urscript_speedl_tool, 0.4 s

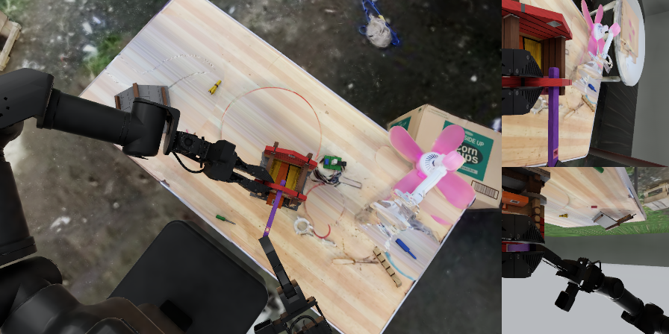R 36 797 -53, -44 0 90, 0 -100 0, 11. L 42 802 98, 82 50 -28, -33 0 -95, 12. Camera 985, 0 98 18, 100 0 0

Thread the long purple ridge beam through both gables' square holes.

speedl(in_tool([-0.019, 0.000, 0.019, 0.00, 0.00, 0.00]), a=5) # right
rq_move(255) # right
speedl(in_tool([0.000, 0.000, 0.000, 0.00, 0.00, 0.00]), a=5) # left
rq_move(255) # left
